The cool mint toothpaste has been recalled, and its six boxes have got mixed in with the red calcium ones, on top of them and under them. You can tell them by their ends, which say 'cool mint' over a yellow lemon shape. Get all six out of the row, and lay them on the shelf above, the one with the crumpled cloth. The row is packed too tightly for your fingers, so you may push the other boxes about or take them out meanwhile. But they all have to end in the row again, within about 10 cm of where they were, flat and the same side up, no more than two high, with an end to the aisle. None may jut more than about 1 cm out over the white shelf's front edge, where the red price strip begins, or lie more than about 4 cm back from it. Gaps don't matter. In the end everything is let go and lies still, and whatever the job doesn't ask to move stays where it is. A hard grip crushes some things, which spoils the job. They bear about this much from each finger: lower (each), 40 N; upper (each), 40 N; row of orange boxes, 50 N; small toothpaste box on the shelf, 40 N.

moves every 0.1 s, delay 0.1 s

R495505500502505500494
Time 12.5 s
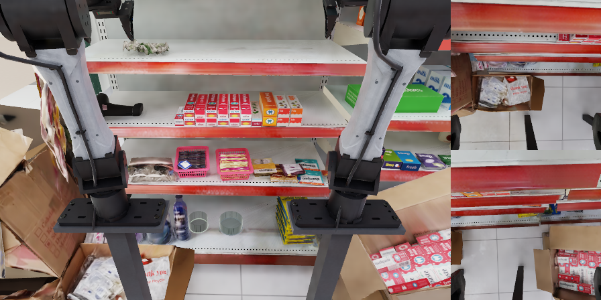C532 R569529421502589546600499497098 L431530423504590544600495502098

R491510499503511501494
R474520498507513500489
R461525498512514499489
R451529497515513499489
R452530498515513499489
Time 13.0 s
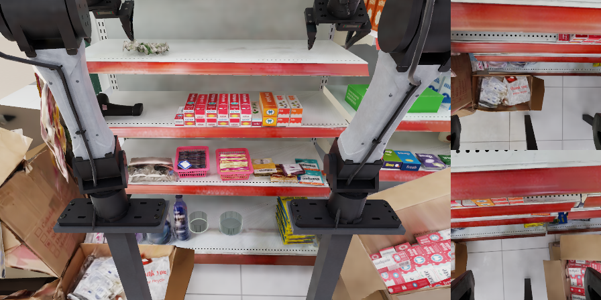C532 R556537423503584555600499495082 L431530423504590544600495502098

R451531501516512499489
R451531503517512499489
R449531504517510499492
R448531505517509498500
R447533506516508497500
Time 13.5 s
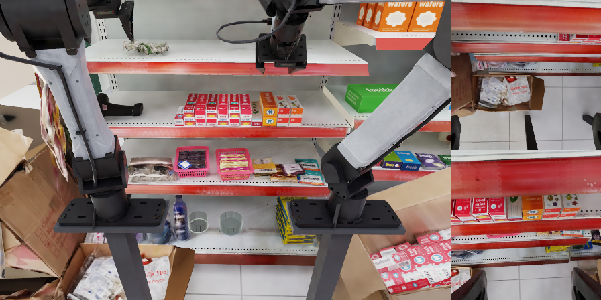C532 R524553425501568573600501497065 L431530423504590544600495502098

R446535506515507496500
R446533508516506496500
R445533510516505496500
R446533512516504494500
R445533513516503493500
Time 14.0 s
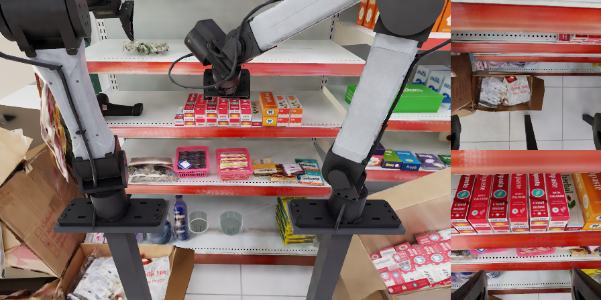C532 R497568428501555583600500499065 L431530423504590544600495502098

R444531518517502493500
R443528523518501493500
R455530528517501493500
R465533530515500493500
R482526525511502495500
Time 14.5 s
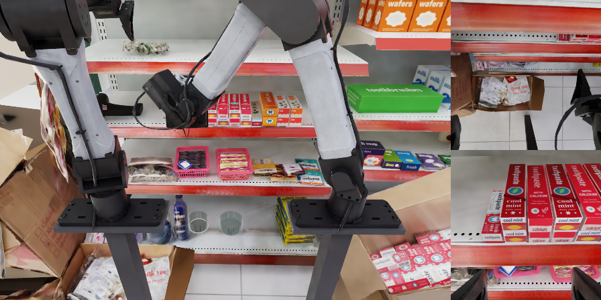C532 R471586437499536593600500501065 L431530423504590544600495502098

R493519520507503497500
R500506514505503499500
R502498510504503499500
R502496506503503498500
R502497505502503498500
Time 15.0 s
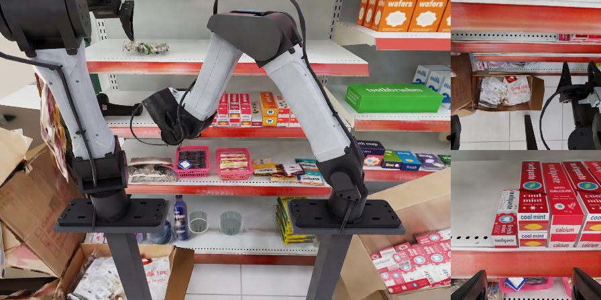C532 R467593441499530596600499501065 L431530423504590544600495502098

R502498505502503499500
R502498505502502499500
R503499504
R502499503
hold
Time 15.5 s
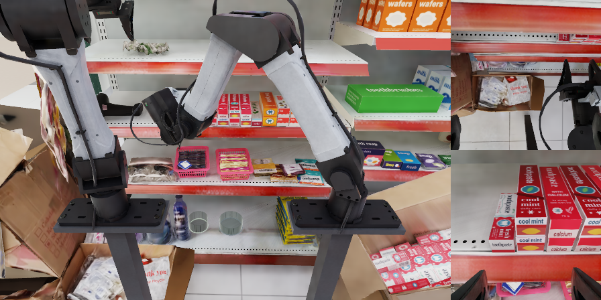C532 R468592443501528596600498500065 L431530423504590544600495502098

hold
hold
hold
R498503511499498499500
R496505521498496498500
R498506534498496498500
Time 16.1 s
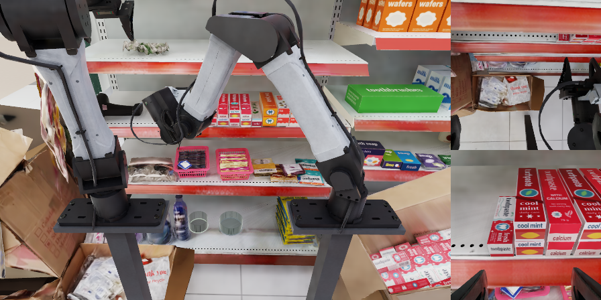C532 R468592445502527596600498499065 L431530423504590544600495502098

R497505541498496499500
R497503533498497500500
R497502522499498501500
R495502509499497501494
R493503503499497501494
